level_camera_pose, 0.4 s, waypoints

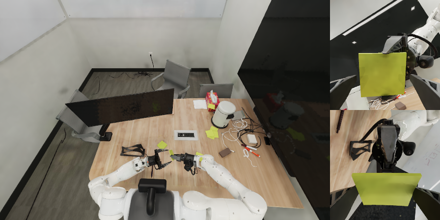R 54 979 398, -93 21 29, -32 -83 -45, 74. L 20 993 396, 92 -39 8, 25 38 -89, 79. Camera 1246, -1 76 65, 100 1 0
R514745350407521529468417455074 L505748349592461508525538411079

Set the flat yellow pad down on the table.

R514745350407521529467417455034 L507748350592461506523539411079
